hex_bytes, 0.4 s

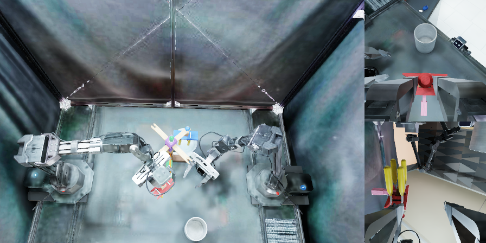R 74 1065 231, -66 -13 -74, 74 4 -67, 51. L -44 943 198, 39 81 -43, -71 -2 -70, 19. Camera 1228, 3 90 43, 100 -3 0

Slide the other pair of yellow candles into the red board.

7099C26806E79D76CF2535378387277837D87B2FFF
